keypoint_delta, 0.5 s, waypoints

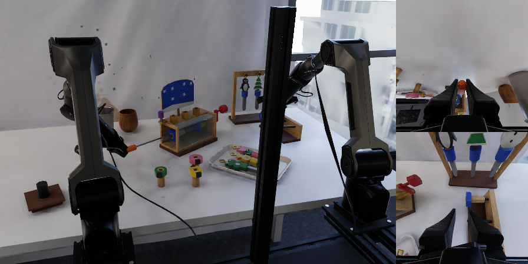R 270 428 1205, -31 76 56, 92 11 36, 26. L -240 474 939, 39 82 43, -71 -3 70, 18. Camera 528, 0 40 92, 100 0 0

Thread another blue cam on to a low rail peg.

R383489411498519463501516479 L464497467516499488491497513
